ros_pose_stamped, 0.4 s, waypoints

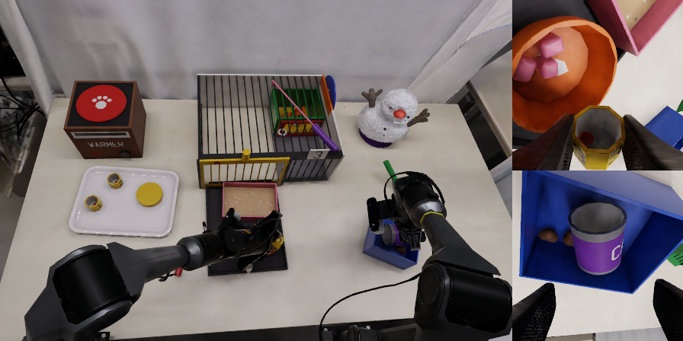R 271 -466 125, 1 -44 -90, 100 -5 4, 74. L 246 -131 71, 28 -59 -76, 62 -49 61, 33. Camera 3 3 867, 48 -11 -87, -3 -99 10
right_pose: {position: {x: 0.2708, y: -0.4662, z: 0.1248}, orientation: {x: 0.707, y: 0.669, z: -0.151, w: 0.169}}
right_gripper: {position: 0.0737}
left_pose: {position: {x: 0.2465, y: -0.1309, z: 0.0712}, orientation: {x: 0.862, y: 0.366, z: 0.015, w: 0.349}}
left_gripper: {position: 0.0334}

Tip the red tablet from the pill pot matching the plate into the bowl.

right_pose: {position: {x: 0.2709, y: -0.4662, z: 0.1250}, orientation: {x: 0.707, y: 0.669, z: -0.151, w: 0.169}}
right_gripper: {position: 0.0738}
left_pose: {position: {x: 0.2492, y: -0.1316, z: 0.0685}, orientation: {x: 0.836, y: 0.406, z: -0.154, w: 0.336}}
left_gripper: {position: 0.0283}
